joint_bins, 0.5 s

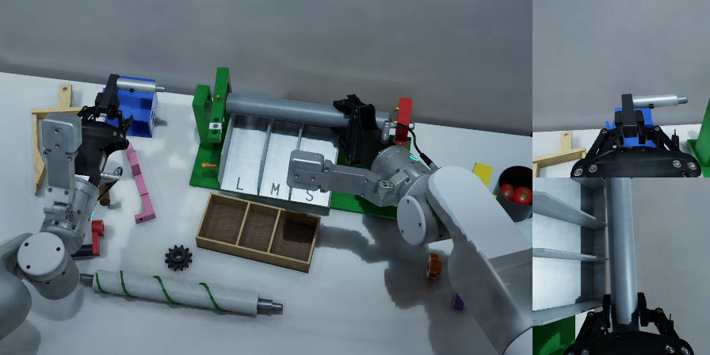R joints 72 18 -85 -49 2 2 14, 723 -27 125, 75 49 -44, 50 2 87, 29. L joints -60 43 93 -65 -81 -31 20, 695 307 125, 100 -3 -1, -3 -100 5, 14. Camera 103 -15 1043, 48 8 -87, 15 -99 0

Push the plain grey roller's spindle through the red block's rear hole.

128 132 128 127 128 125 128 0 128 128 128 128 128 128 128 0
